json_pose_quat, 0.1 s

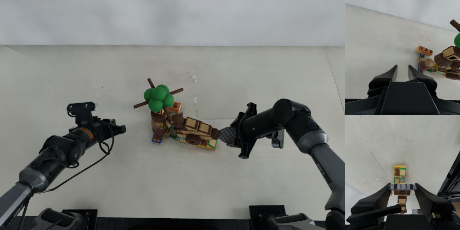R 256 -179 149, 11 37 -92, -96 26 -1, 56. L 286 204 161, 61 -19 -77, -3 -98 22, 24. Camera 2 2 849, 42 1 -91, 1 -100 0
{"right": {"position": [0.256, -0.179, 0.149], "rotation": [0.156, -0.596, 0.779, 0.115], "gripper": 0.056}, "left": {"position": [0.286, 0.204, 0.161], "rotation": [0.109, 0.939, 0.023, 0.324], "gripper": 0.024}}

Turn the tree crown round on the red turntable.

{"right": {"position": [0.255, -0.182, 0.146], "rotation": [0.161, -0.595, 0.778, 0.119], "gripper": 0.053}, "left": {"rotation": [0.107, 0.940, 0.020, 0.324], "gripper": 0.025}}
